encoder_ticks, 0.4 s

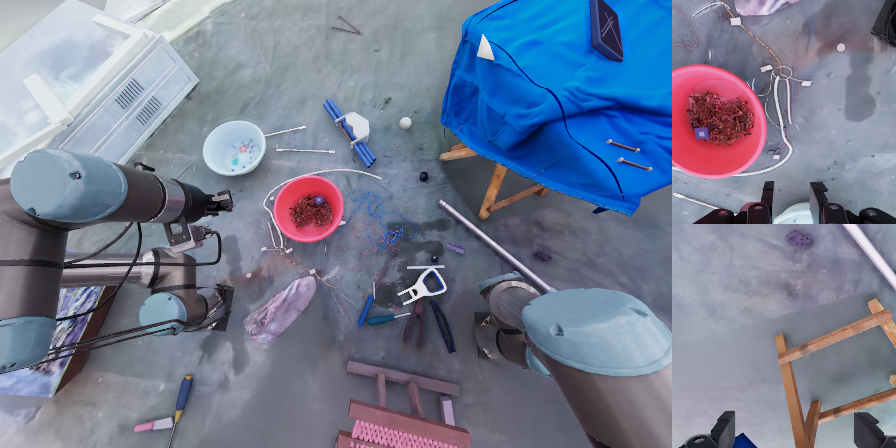R joints 25 -114 103 -91 -63 -64, 380 -741 411, 48 3 -87, -3 100 2, 88. L joints 16 -122 107 -78 -74 -95, 271 321 374, 27 4 -96, -35 93 -6, 30. Camera 106 7 870, 28 6 -96, 8 -100 -4
2330,756,3223,1009,1329,1322,88,2234,662,3267,1166,1203,972,30

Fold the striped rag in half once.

2330,756,3223,1009,1329,1322,88,1950,648,3378,1128,1102,536,30
